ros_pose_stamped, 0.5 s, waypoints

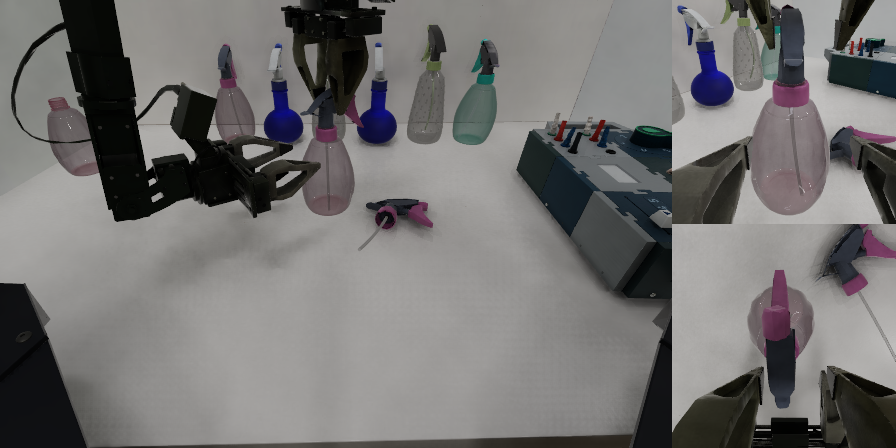R 338 7 174, -3 -1 -100, -81 -58 4, 44. L 313 48 98, 57 -82 -7, -82 -57 2, 68. Camera -116 -8 310, 80 1 -60, 1 -100 -1
right_pose: {position: {x: 0.3384, y: 0.0067, z: 0.1737}, orientation: {x: 0.888, y: -0.459, z: -0.012, w: 0.014}}
right_gripper: {position: 0.0442}
left_pose: {position: {x: 0.3126, y: 0.0477, z: 0.0979}, orientation: {x: 0.650, y: -0.334, z: 0.601, w: 0.324}}
left_gripper: {position: 0.0682}

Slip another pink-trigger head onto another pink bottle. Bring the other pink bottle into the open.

right_pose: {position: {x: 0.3414, y: 0.0098, z: 0.2108}, orientation: {x: 0.888, y: -0.459, z: -0.007, w: 0.003}}
right_gripper: {position: 0.0452}
left_pose: {position: {x: 0.3233, y: 0.0308, z: 0.1020}, orientation: {x: 0.641, y: -0.333, z: 0.609, w: 0.327}}
